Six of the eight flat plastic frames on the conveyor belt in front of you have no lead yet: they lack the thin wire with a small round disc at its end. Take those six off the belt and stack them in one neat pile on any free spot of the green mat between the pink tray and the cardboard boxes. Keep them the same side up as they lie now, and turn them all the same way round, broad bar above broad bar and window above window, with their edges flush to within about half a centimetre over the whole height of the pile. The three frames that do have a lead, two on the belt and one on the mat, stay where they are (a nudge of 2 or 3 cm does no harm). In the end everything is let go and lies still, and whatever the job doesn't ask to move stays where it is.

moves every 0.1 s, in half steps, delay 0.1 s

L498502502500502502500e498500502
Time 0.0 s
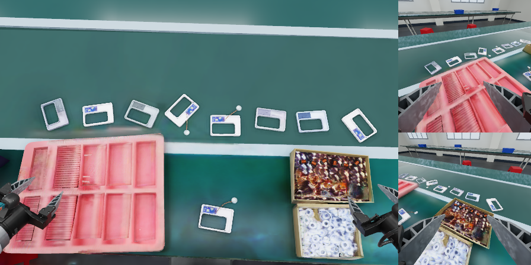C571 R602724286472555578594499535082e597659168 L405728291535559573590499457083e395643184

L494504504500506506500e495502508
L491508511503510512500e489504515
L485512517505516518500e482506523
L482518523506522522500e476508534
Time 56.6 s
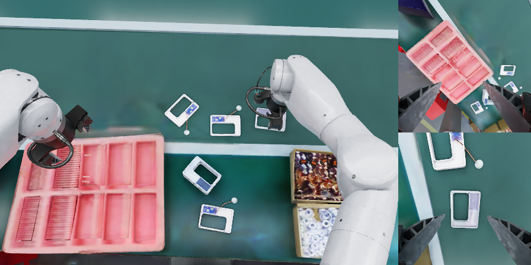C571 R558764352500600500514500599082e579668284 L429703309500600500563500577082e408599245

R504502498
hold
hold
R502514500
R500526500
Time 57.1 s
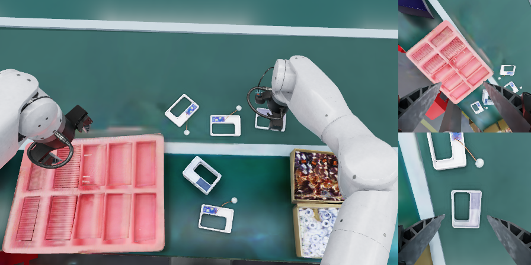C571 R559765352500600501515499599082e579669284 L429703309500600500563500577082e408599245

R498532498498500498500
R496532496
R496530498
R498522498500500500475
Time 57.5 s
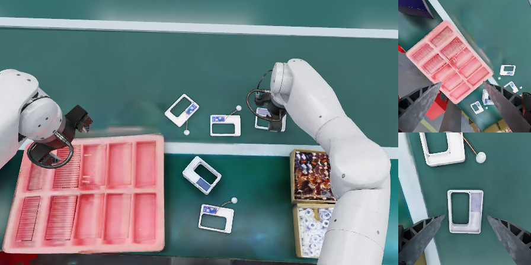C571 R559771352500600500515500599082e576671285 L429703309500600500563500577082e408599245

R498510498500500500475
R498504498498500500485
R498502498500500500491
R498482498500500500491
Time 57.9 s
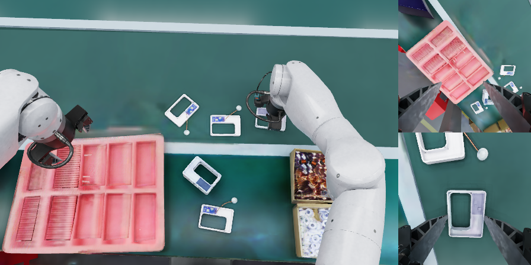C571 R559772352500600500515500599067e576671285 L429703309500600500563500577082e408599245

R498462498498500500491
R481426489500482500490
R462406475502466500490
R443404464502460500490
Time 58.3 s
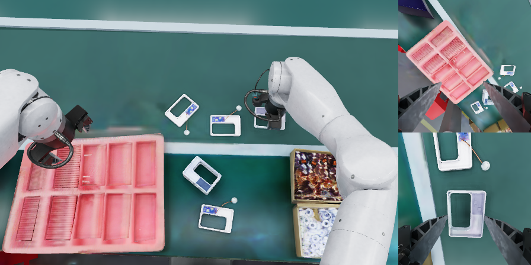C571 R554760348500600499503501600067e581665284 L429703309500600500563500577082e408599245

R437414458502460500490
R458452473500430500490
R489482493500400500490
R506498500500392498490
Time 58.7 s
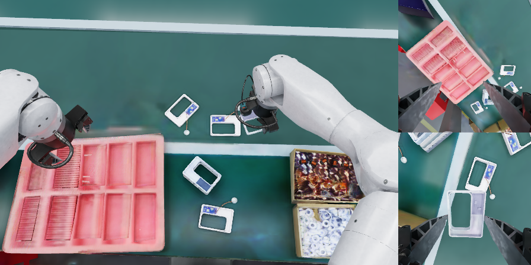C571 R546750343500600500453500588067e585656283 L429703309500600500563500577082e408599245

R500496500500392500490
R498496502500392500490
R498498502500390500490
R498498500500392500490
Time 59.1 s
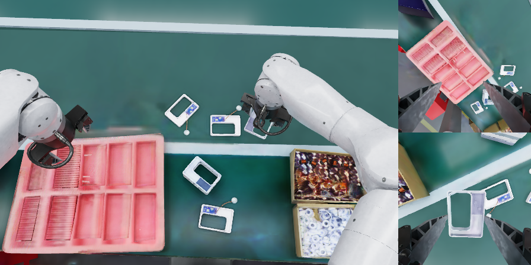C571 R546750343500600500403500525067e584654284 L429703309500600500563500577082e408599245

R498498498500392500490
R498498498498440500490
R498500496498486500490
hold
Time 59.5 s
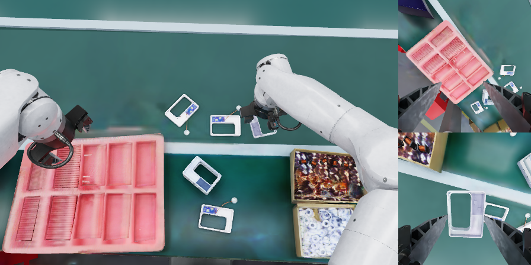C571 R546750343501600499402501479067e584654284 L429703309500600500563500577082e408599245

hold
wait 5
R470502494500492500490e488496507
R398504471502470502490e459486521
R323510431504444502490e424470534
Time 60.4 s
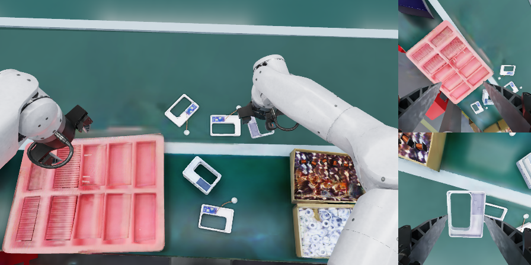C571 R538751341500600501404500471067e579652286 L429703309500600500563500577082e408599245

R291516387502426502490e396458538
R317522355500422498490e388456532
R371524357498432494490e399460519
R430518397498456494490e430472509
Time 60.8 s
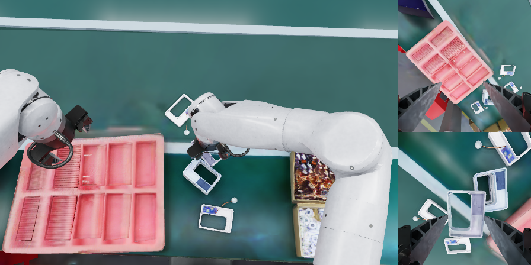C571 R502755315499600500429499429067e564646291 L429703309500600500563500577082e408599245

R479506457500482496490e470486502
R500500494
R504498504
R504500504
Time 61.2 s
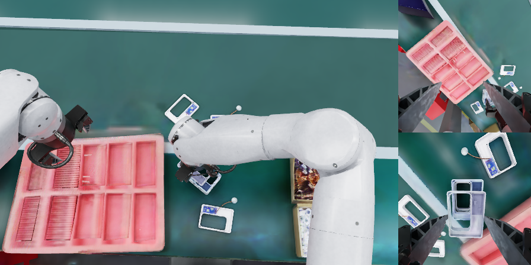C571 R499756310500600500435500424067e557644292 L429703309500600500563500577082e408599245

R504500504
R502500504
R502498502
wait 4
R507506491
R513510483500498502490
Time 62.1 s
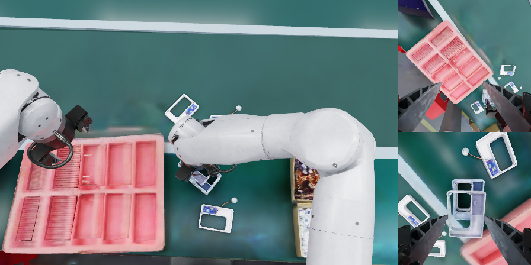C571 R499756309500600500435500424067e558644292 L429703309500600500563500577082e408599245

R515510483
R513514481e500492500
R513516483e496494500
R507514491
